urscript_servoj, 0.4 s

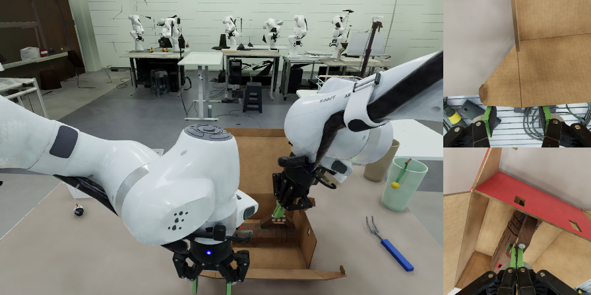R joints 9 -16 19 -143 27 130 74, 386 -151 102, -1 26 -97, -89 -44 -11, 0. L joints -5 -18 -57 -142 -21 131 -45, 209 8 56, 0 0 -100, -2 -100 1, 61. Camera -99 -21 540, 88 4 -47, 5 -100 1
servoj([0.1635, -0.2837, 0.3283, -2.4980, 0.4721, 2.2749, 1.2834]) # right
rq_move(254) # right
servoj([-0.0844, -0.3114, -0.9995, -2.4834, -0.3605, 2.2807, -0.7844]) # left
rq_move(79) # left

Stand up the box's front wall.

servoj([0.1672, -0.2710, 0.3311, -2.5055, 0.4800, 2.2927, 1.2763]) # right
rq_move(255) # right
servoj([-0.0328, -0.2849, -0.9629, -2.3987, -0.3008, 2.2112, -0.7549]) # left
rq_move(80) # left
